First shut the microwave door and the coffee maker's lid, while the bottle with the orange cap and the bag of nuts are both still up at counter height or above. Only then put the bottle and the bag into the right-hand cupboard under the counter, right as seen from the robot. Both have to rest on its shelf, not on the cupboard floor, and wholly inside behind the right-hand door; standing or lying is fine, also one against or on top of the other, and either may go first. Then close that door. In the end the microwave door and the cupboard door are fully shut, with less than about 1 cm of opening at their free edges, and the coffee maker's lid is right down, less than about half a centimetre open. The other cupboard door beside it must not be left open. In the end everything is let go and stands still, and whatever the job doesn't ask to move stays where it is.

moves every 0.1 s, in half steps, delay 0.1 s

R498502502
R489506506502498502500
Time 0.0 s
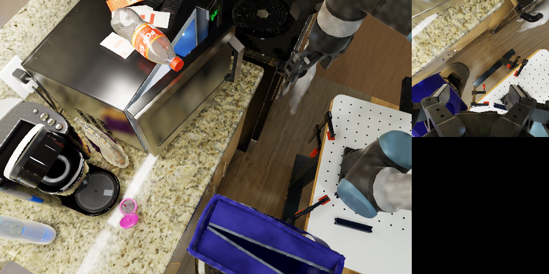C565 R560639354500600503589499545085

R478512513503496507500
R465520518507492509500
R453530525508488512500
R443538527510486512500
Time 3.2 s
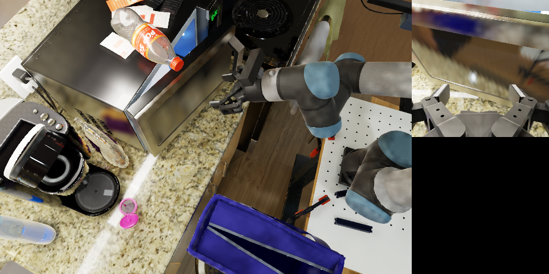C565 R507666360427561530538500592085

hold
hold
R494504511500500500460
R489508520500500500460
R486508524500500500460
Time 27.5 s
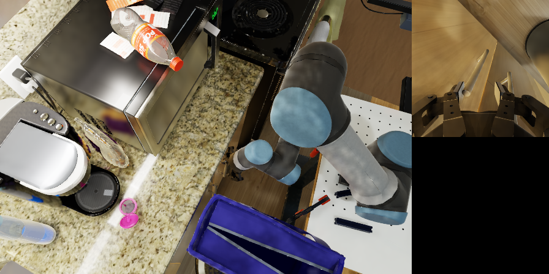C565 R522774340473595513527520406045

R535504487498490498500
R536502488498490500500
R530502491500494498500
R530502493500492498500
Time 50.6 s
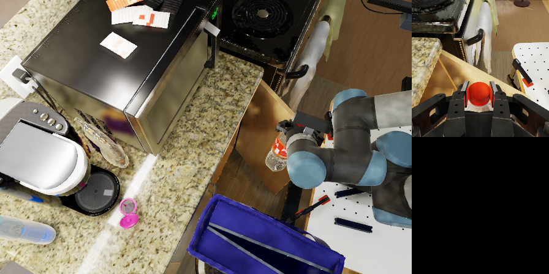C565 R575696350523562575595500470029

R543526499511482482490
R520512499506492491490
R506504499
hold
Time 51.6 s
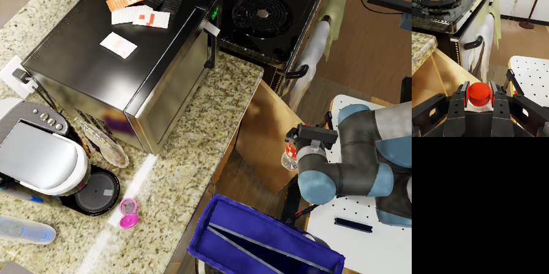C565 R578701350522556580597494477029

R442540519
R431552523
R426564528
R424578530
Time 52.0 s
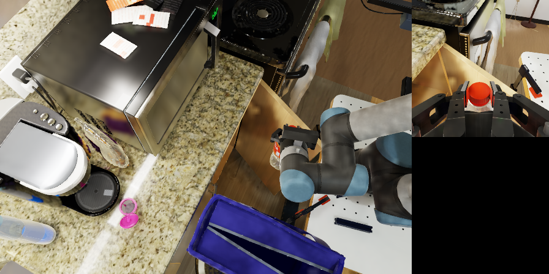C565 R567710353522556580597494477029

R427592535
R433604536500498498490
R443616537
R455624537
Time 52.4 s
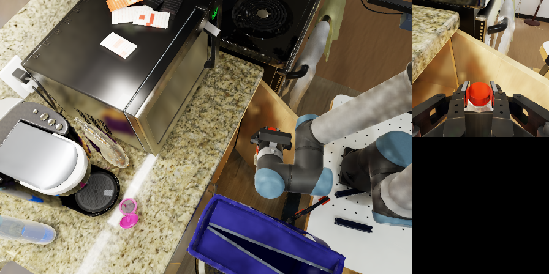C565 R555727359522556580597493478029

R468632535
R482632534500500498490
R495632530
R510626526502500498490
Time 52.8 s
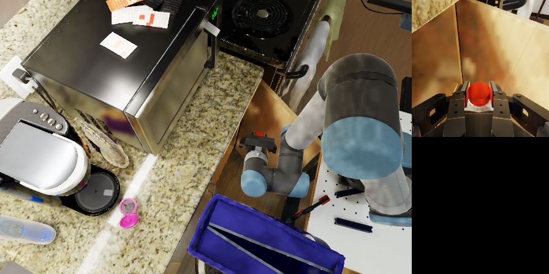C565 R551751365522556580597492478029

R519618519
R528604515502502498490
R529588511
R529572509
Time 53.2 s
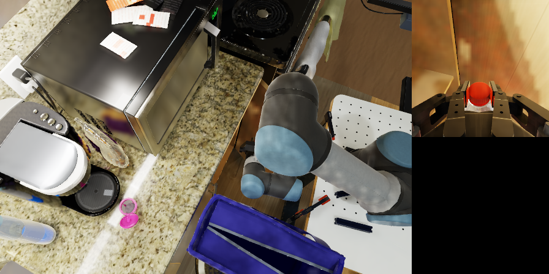C565 R556770368523555580597492478029

R523554506
R515534505
R506516503
R500504502
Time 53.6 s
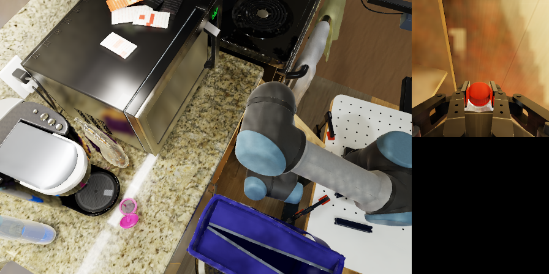C565 R559777368523555580597492478029

hold
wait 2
R493502503500498500490
R478504509498494500490
R457504517497488504490
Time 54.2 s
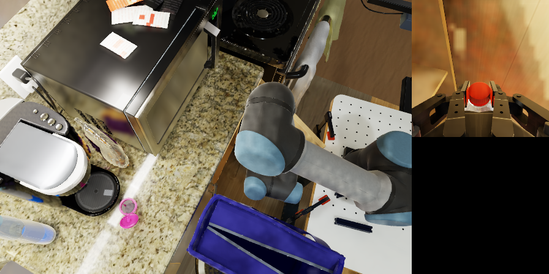C565 R558778369522555581597492479029

R435504526497482506490
R422502532497476508490
R411498536499470508490
R408490540503466509490
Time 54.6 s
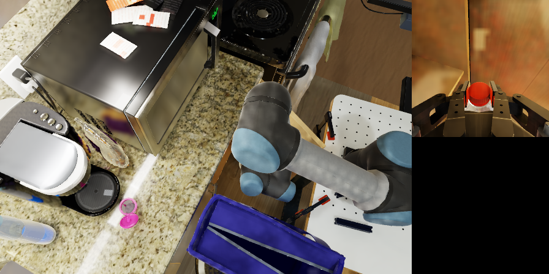C565 R545778374509557582600496493029

R410482542509466508490
R418476541513468506490
R429474537515470505490
R442474531513474504490
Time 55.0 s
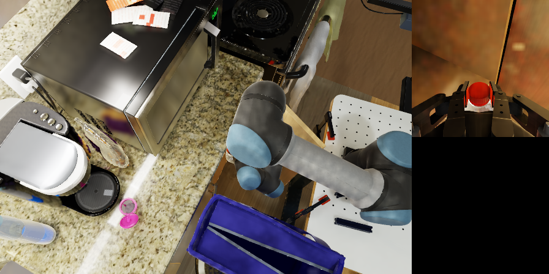C565 R529773381489551585599500513029

R458478523512480502490
R475484516508488501490
R488494508504494501490
hold
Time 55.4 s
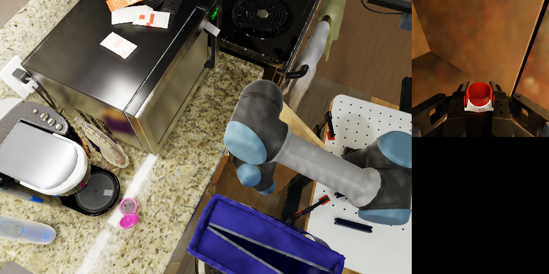C565 R524770385480545587598500522029

hold
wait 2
R494502509
R489500520502500500490
R485500530504498501490
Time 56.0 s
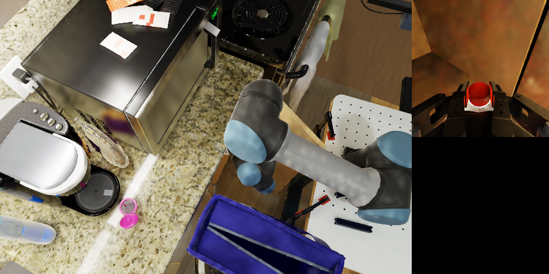C565 R523770386480545587597500522029

R485500530
R485500530504498501490
R485500530
R488500522
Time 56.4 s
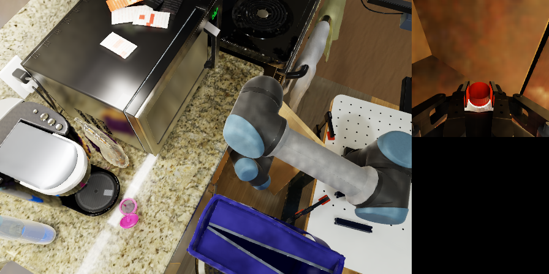C565 R520770392479543588597500523029

R490500523502498500490
R488500524
R485500530504498501490
R483500528
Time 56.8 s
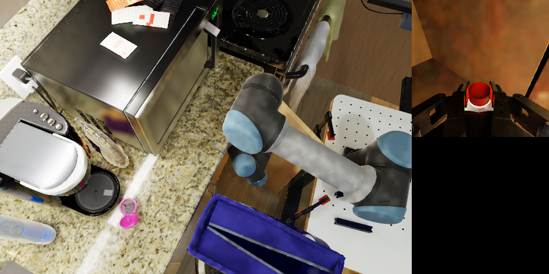C565 R518770396478542588597500524029

R486500526502498500490
R488506522
R490510521
R492510513
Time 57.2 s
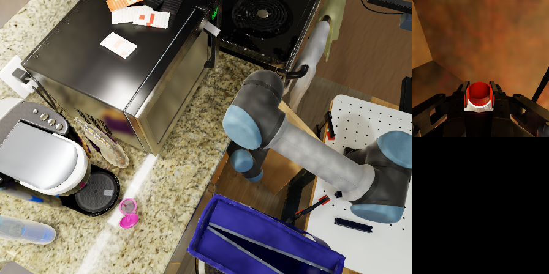C565 R516771400477541588597500525029

R494510509
R495512507
R497512506
R497508504
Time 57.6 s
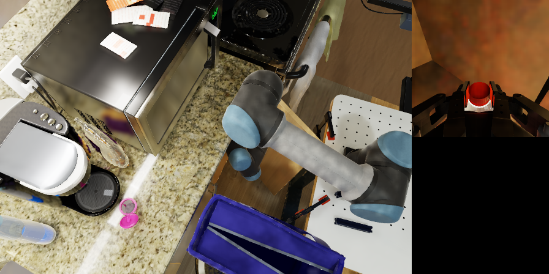C565 R515773402477541588597500525029

hold
R500502500502498500540
R500500500502498500540
R500500500500500500540
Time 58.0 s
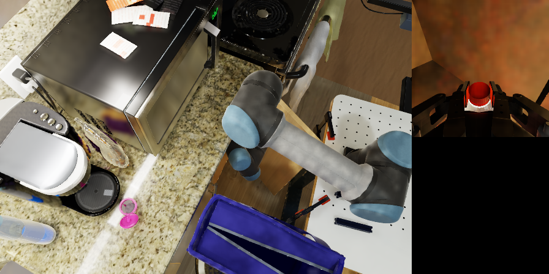C565 R515773402476540588597500526036

R500500500498500500533
R500500500500500500521
R500498498502500500509
hold
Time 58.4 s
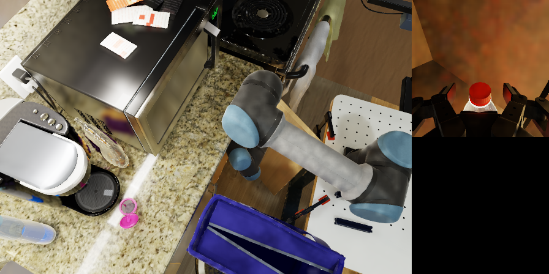C565 R514773402477540588597500526068

hold
hold
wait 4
R506484479
R513468458
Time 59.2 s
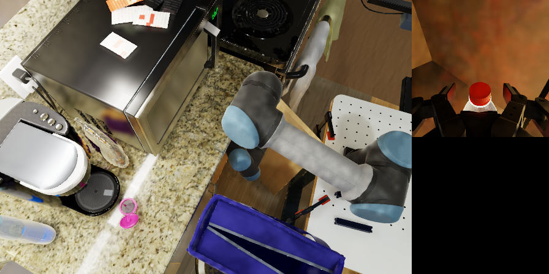C565 R515773401477540589597500525068

R510472461
R505486483
hold
hold
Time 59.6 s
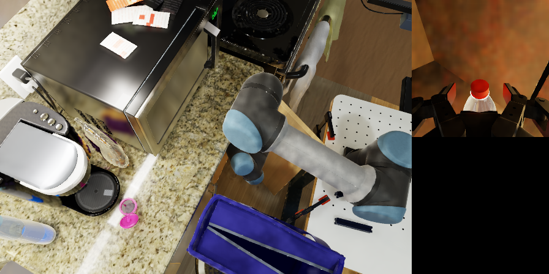C565 R516769396477540589597500525068

R503502492496500499500
R514512474488504498500
R535524447479508494500
R557532422473514491500
R580534406471518489500
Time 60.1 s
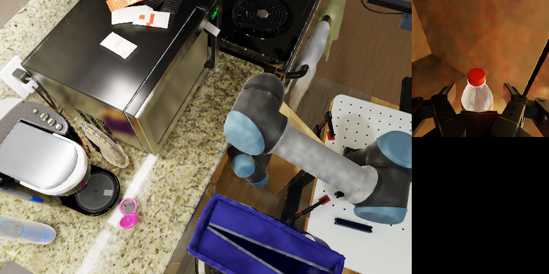C565 R521773389482550585598500521068

R598530399472524487500
R610522401476524486500
R610512413482524485500
R595504431490518486500
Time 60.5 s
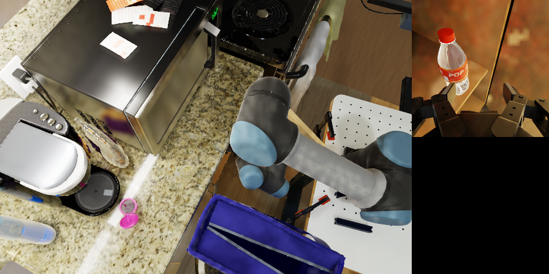C565 R540778371499564577600493507068

R566500456493514491500
R532498481499506496500
R509498495
hold
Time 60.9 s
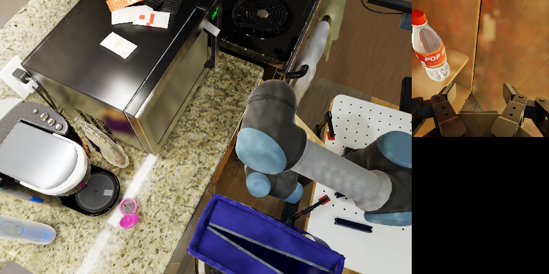C565 R548777366506565576599489502068

hold
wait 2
R508464499500504500500
R516428499502508502500
R525390498504512503500
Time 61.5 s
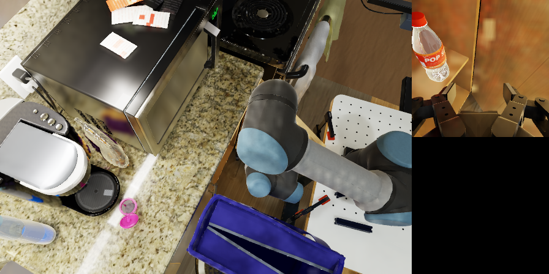C565 R549772366507565576599489500068

R527382498504514503500
R523374496504510503500
R515374492501506504500
R501374484501496506500
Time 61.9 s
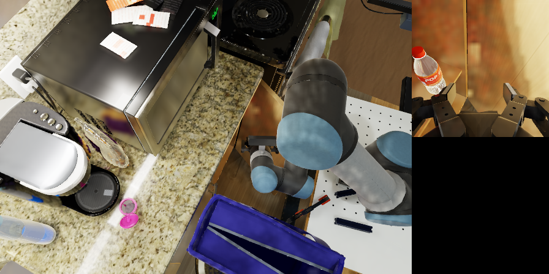C565 R553751365511564576599491493068

R491376480499492506500
R478380474497484508500
R470382471495480507500
R459386465495476507500
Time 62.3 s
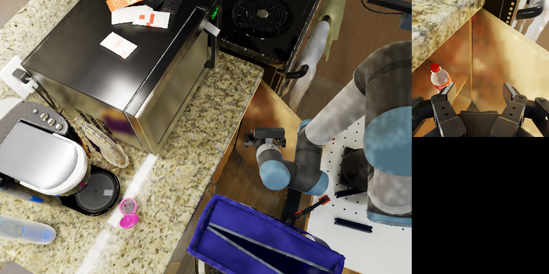C565 R550729361502565576600496501068

R456390462497474506500
R444396456497474506500
R437400453497474504500
R423408449497474504500
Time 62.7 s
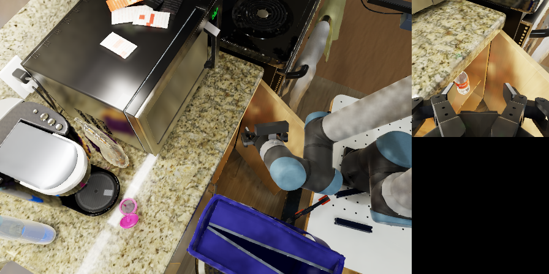C565 R541710353488566574599499517068

R419414448500474502500
R414420445502474502495
R412422443502476502495
R410422443500476502494
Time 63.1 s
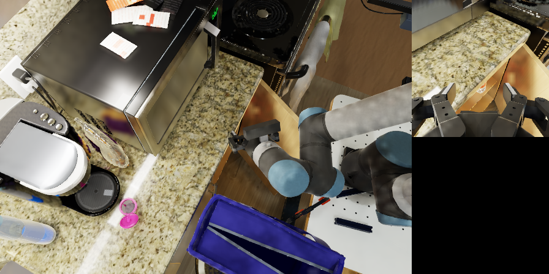C565 R526695344476566571595500532064

R410422443500476502500
R412422443500474500500
R412424441502474500500
R412424441502474500500
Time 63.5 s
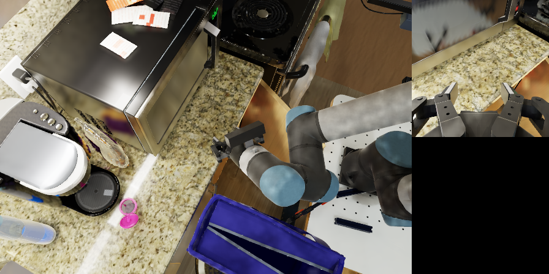C565 R511681334465566567589500546063

R411424441502476502500
R410424443500476500495
R410424443500474500495
R412426443500474500494
